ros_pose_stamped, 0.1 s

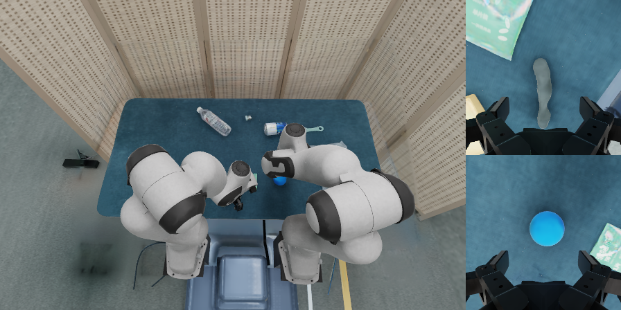R 328 -173 119, 1 -1 -100, -38 93 -2, 85. L 193 54 43, -4 11 -99, -90 -44 -1, 85. Camera -181 22 1218, 46 3 -89, 4 -100 -1
right_pose: {position: {x: 0.3278, y: -0.1728, z: 0.1187}, orientation: {x: -0.193, y: 0.981, z: -0.008, w: 0.002}}
right_gripper: {position: 0.0848}
left_pose: {position: {x: 0.1930, y: 0.0540, z: 0.0433}, orientation: {x: -0.847, y: 0.528, z: 0.044, w: 0.036}}
left_gripper: {position: 0.0849}

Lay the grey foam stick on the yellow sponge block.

right_pose: {position: {x: 0.3247, y: -0.1712, z: 0.1377}, orientation: {x: -0.200, y: 0.980, z: 0.003, w: -0.001}}
right_gripper: {position: 0.0850}
left_pose: {position: {x: 0.1922, y: 0.0490, z: 0.0299}, orientation: {x: -0.851, y: 0.522, z: 0.048, w: 0.031}}
left_gripper: {position: 0.0850}
